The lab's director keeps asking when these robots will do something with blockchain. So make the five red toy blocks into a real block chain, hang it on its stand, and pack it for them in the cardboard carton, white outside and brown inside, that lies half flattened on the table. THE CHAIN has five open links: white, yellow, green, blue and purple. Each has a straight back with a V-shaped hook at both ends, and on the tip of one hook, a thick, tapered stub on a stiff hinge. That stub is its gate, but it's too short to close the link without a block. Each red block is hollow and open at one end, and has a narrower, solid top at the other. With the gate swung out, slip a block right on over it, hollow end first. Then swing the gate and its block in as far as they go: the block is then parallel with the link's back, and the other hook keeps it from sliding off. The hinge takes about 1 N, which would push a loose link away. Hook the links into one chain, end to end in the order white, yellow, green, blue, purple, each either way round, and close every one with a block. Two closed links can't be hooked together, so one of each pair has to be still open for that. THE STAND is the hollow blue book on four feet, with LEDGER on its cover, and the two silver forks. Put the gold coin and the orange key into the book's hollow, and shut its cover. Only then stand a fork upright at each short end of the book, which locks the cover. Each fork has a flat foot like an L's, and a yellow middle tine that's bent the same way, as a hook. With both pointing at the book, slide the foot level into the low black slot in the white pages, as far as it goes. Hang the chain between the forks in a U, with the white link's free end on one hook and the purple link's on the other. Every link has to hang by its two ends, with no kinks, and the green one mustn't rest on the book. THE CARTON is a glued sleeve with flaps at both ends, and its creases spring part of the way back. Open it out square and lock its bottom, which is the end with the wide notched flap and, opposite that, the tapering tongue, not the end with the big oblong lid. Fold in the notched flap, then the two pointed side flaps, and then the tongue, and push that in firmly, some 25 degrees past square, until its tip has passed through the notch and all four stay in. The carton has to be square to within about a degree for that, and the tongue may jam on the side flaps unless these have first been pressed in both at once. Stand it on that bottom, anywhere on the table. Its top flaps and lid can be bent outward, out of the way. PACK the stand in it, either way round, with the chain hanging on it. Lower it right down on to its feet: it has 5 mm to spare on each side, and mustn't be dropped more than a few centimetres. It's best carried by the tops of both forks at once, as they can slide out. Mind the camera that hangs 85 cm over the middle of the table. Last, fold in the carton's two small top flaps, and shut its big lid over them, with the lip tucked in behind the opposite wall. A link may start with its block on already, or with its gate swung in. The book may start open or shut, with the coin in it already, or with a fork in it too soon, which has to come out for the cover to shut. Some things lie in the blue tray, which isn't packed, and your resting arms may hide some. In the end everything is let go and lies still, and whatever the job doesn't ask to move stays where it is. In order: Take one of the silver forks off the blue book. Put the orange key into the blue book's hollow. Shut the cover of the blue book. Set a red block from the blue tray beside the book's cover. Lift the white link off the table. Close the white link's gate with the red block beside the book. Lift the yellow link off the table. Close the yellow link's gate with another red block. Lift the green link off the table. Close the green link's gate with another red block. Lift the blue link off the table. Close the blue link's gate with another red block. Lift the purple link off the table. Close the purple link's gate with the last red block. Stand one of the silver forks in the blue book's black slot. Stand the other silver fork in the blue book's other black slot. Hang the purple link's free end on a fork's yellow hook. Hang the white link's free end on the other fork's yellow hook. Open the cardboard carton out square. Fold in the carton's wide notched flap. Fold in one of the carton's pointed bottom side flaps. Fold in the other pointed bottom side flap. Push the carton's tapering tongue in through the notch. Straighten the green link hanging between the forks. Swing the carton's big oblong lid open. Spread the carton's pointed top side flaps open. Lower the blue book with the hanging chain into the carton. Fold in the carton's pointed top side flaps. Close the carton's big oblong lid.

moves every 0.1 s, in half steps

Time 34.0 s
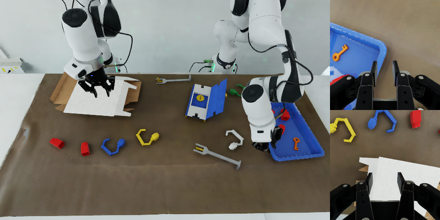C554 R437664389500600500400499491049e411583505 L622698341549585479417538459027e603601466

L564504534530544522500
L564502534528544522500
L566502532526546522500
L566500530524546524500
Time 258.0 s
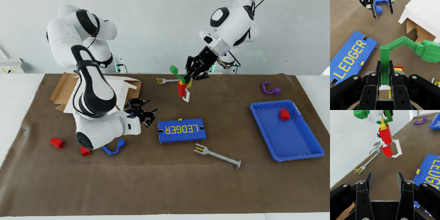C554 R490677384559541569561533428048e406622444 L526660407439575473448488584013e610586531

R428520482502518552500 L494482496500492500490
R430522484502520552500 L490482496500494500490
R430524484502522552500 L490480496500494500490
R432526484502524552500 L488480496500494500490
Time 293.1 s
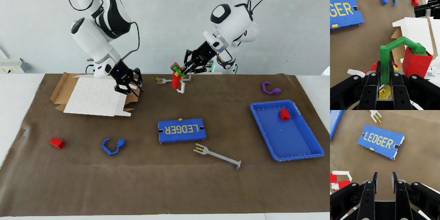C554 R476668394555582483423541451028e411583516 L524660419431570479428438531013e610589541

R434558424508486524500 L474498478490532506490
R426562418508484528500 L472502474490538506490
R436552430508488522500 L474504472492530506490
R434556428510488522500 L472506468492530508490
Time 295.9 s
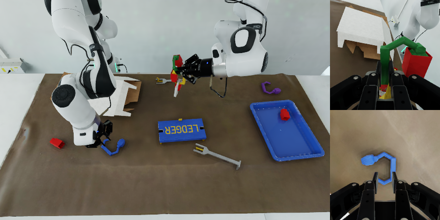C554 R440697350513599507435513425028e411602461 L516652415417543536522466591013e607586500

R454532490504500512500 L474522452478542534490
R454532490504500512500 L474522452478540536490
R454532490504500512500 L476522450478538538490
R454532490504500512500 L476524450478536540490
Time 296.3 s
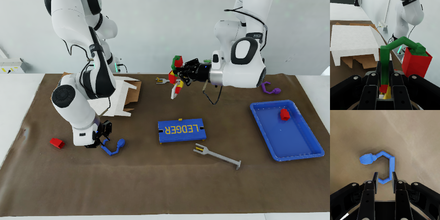C554 R438698350511599507435512425028e411603461 L514650414419535548544482588013e605589489

R462530490504500510500 L480526450480536542490
R476522492504500506500 L480526452480534542490
R488510492 L482528452482532540490
R494502496 L482528454484528536490
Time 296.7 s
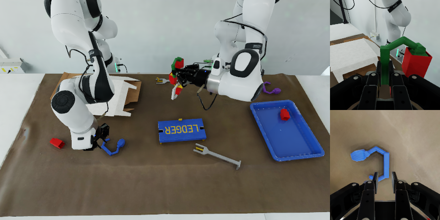C554 R435701349508599508434512425028e410604459 L513649412423526558560500580013e603593479

R496498498 L482530456486524532490
R496498498 L482530460490516524490
R496498500 L484532464496510516490
R496498500 L486534468498506510490
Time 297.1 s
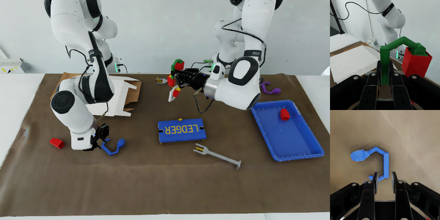C554 R435701349508599508434512425028e410605459 L512648410426522563566510574013e601597473

R496500500 L490534472500504508490
R496500500 L490534474500502508490
R496500500 L492536474500502506490
R496500500 L492536474502502506490
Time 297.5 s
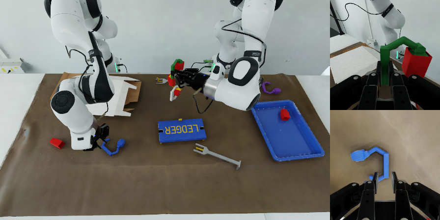C554 R435701349508599508434512425028e410605459 L512648410426522564566511574013e601597472

R496500500 L492536476502502506490
R496500498 L490538476502502506490
L490538474502500506490
L490538474502500506490
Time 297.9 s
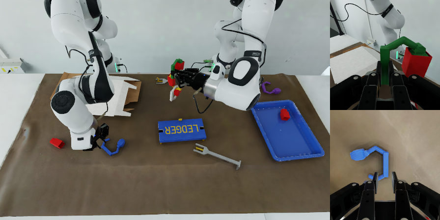C554 R434701349508599509435511425028e410605459 L512648410426521564567511574013e601597472

L490538474502500506490
L490538474502500506490
L490538474502500506490
L490538476
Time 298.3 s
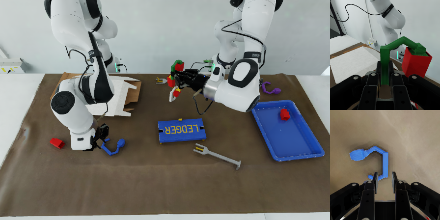C554 R434701349508599509435511425028e410605458 L511649409426520564566512574013e601598471

L492532480
L494524486
L496514492
L498508496
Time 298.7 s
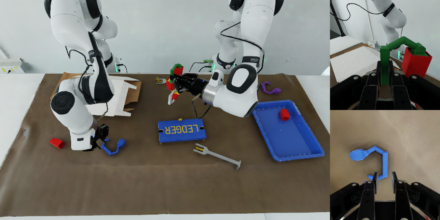C554 R434701349508599509435511425028e410605458 L511652407425519564566512574013e601600468

L498506498
L498506498
L498506500
L500506498
L500504498
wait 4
R502514502
R504528504
R506548504
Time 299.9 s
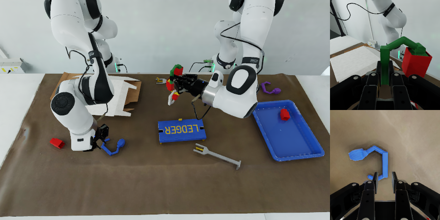C554 R434703349508599509435512425028e410606458 L510652407425519564566512574013e600600468

R508562504
R506554504
R504550506
R504540506
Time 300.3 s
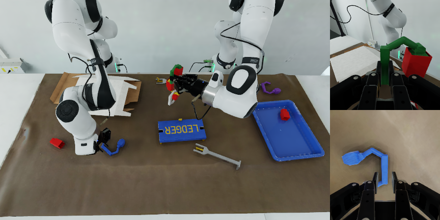C554 R435710349508599510435513426028e410608455 L510652407425519564566512574013e600600468

R504534508
R504524506
R504524506
R502522506
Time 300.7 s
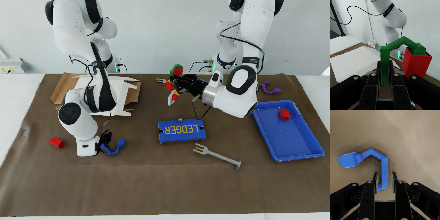C554 R435714349508599510435513426028e411609455 L510652407425519564566512574013e600600468

R502524506
R502522506
R502522506
R502524506
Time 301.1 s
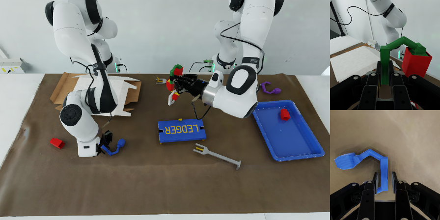C554 R435716350508599510435513426028e411609454 L510652407425519564566512574013e600600468

R502520506
R502514506
R502510506
R502506506
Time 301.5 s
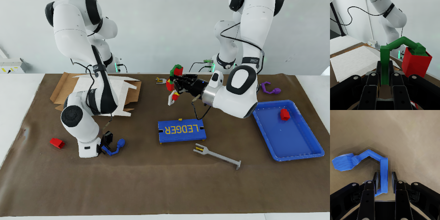C554 R435718350508599510435513426028e411609454 L510652406425519564566512574013e600600468

R502506506
R502506506
R502506506
R500504506
R500500506
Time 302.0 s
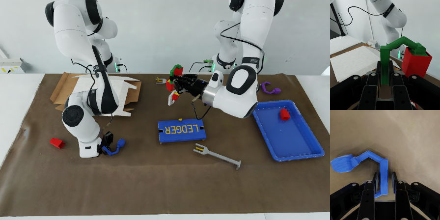C554 R436719350508599509434512426028e411609454 L510652406425519564566512574013e600600468

R500498506
R500498510
R500498512
R500498512500500502472
R500498512500500502472
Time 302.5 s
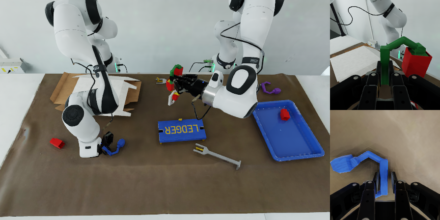C554 R436719350508599509434512425021e411609454 L510652406425519564566512574013e600600468

R500498512500500502473
R500498512500500502486
R500498512500500502486
R500498512500500502486
R500498512
R500498512
R500498512
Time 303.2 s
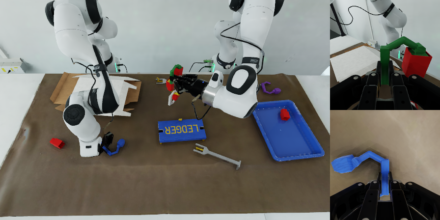C554 R436719350507599508434511426014e411609454 L510652406425519564566512574013e600600468

R498498508
R496498504
R496498500
R494498498
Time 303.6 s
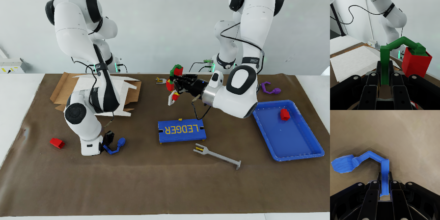C554 R436719351507599509434511425014e411608455 L510652406425519564566512574013e600600468

R494498498
R494498498
R494498496
R494498496
R494498496
R496498496
R496498496
R496498496
R496498496
R496498496
R496498496
R496498496
R498498498
hold
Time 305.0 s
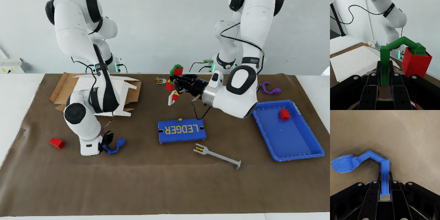C554 R436719351507599508434511426014e411608455 L510652406425519564566512574013e600600468

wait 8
R502482498
R502466498
R504434500500498498490
R506408504502498496490
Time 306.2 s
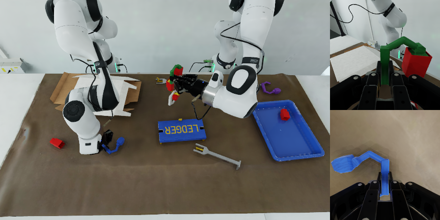C554 R435714351506599508434510425014e411606457 L510652407425519564566512574013e600600468

R520390512506490492490
R536384520510484486490
R558394532514474478490
R574404538516466470490
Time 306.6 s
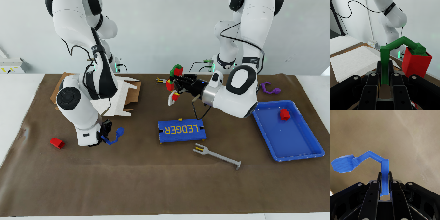C554 R439697355508599513441515421014e411603461 L510652407425519564566512574013e600600468

R584416542518462464490
R586420544520460460490
R586422544520458458490
R586420542518458456490
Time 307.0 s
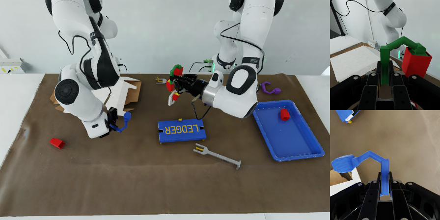C554 R451685363518595524461530413014e411602462 L510652407425519564566512574013e600600468

R588420538516458454490
R590420536516460452490
R590422534516460450490
R590422532516462448490
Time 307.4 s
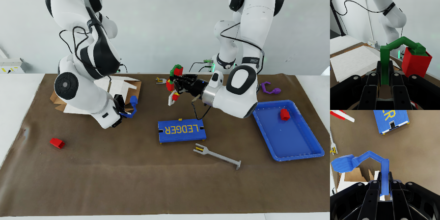C554 R463673371528589536485541410014e412603461 L510652407425519564566512574013e600600468

R590424532514462446490
R588422530514462446490
R588420532512464444490
R588416532510466442490
